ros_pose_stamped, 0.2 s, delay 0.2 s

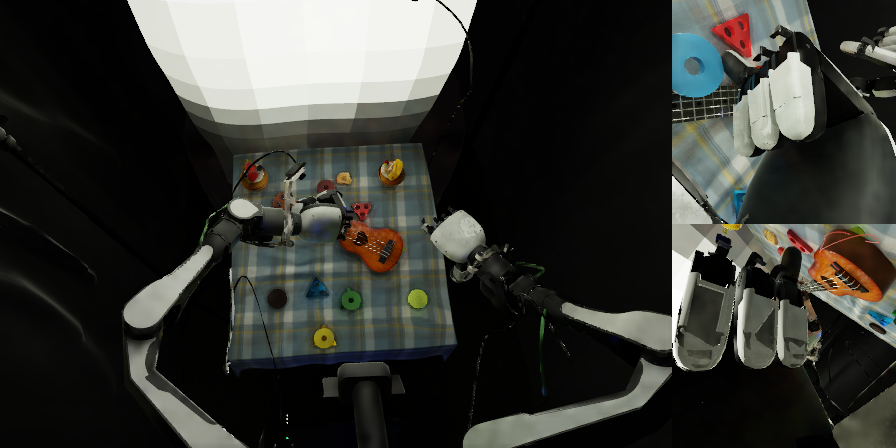R 403 -220 67, 2 42 -91, -87 -44 -22, 93, tips 37 135 71, 40 13 87, 26 79 3, 39 82 -12, 57 74 -22. L 529 35 63, 53 -14 -84, -29 -96 -2, 42, tips 22 -106 82, 23 -41 88, 19 -76 14, 35 -76 4, 52 -75 -7. Camera 71 33 1095, 37 -2 -93, -6 -100 -1
right_pose: {position: {x: 0.4031, y: -0.2197, z: 0.0673}, orientation: {x: -0.842, y: 0.495, z: 0.100, w: 0.189}}
right_gripper: {position: 0.0930}
right_thumb: {thumb_x: 0.0365, thumb_y: 0.1353, thumb_z: 0.0711}
right_index: {index_x: 0.0396, index_y: 0.0134, index_z: 0.0872}
right_middle: {middle_x: 0.0259, middle_y: 0.0794, middle_z: 0.0034}
right_ring: {ring_x: 0.0392, ring_y: 0.0820, ring_z: -0.0121}
right_little: {little_x: 0.0566, little_y: 0.0737, little_z: -0.0217}
left_pose: {position: {x: 0.5287, y: 0.0352, z: 0.0626}, orientation: {x: 0.948, y: -0.142, z: 0.284, w: 0.031}}
left_gripper: {position: 0.0422}
left_thumb: {thumb_x: 0.0223, thumb_y: -0.1057, thumb_z: 0.0816}
left_index: {index_x: 0.0232, index_y: -0.0415, index_z: 0.0876}
left_middle: {middle_x: 0.0187, middle_y: -0.0760, middle_z: 0.0142}
left_ring: {ring_x: 0.0351, ring_y: -0.0755, ring_z: 0.0036}
left_little: {little_x: 0.0518, little_y: -0.0750, little_z: -0.0070}

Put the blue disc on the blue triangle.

right_pose: {position: {x: 0.4031, y: -0.2197, z: 0.0674}, orientation: {x: -0.842, y: 0.495, z: 0.100, w: 0.189}}
left_pose: {position: {x: 0.4685, y: 0.0449, z: 0.0642}, orientation: {x: 0.943, y: -0.173, z: 0.283, w: 0.039}}
left_gripper: {position: 0.0363}
left_thumb: {thumb_x: 0.0222, thumb_y: -0.1062, thumb_z: 0.0817}
left_index: {index_x: 0.0232, index_y: -0.0412, index_z: 0.0877}
